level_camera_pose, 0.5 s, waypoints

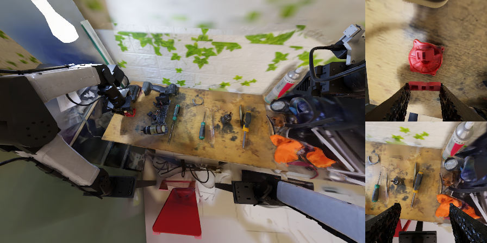R 352 265 227, 2 90 44, 100 1 -7, 71. L -306 516 316, -2 100 -4, 99 2 11, 43. Camera 561, -3 89 45, 100 3 0
R588566307502590544600501493071 L423629329498600496599502511043

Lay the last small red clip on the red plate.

R588566307502590544600501493070 L422630334499600503598500517000
